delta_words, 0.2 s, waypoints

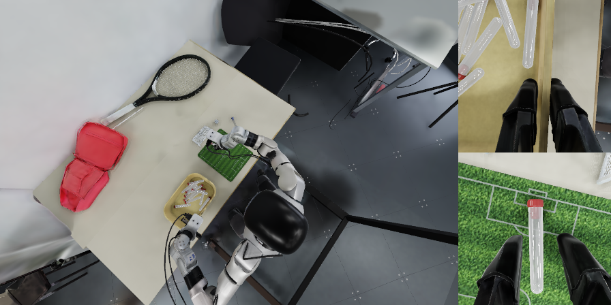R -62 860 255, -41 89 18, 42 1 91, 30. L -140 830 -103, 24 83 50, 83 9 -54, 5. Camera 880, 0 97 24, 100 0 0

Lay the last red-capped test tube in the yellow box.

R down 5 near 1 ccw 1 tipright 1 close 13 L right 0 tipaway 0 close 5
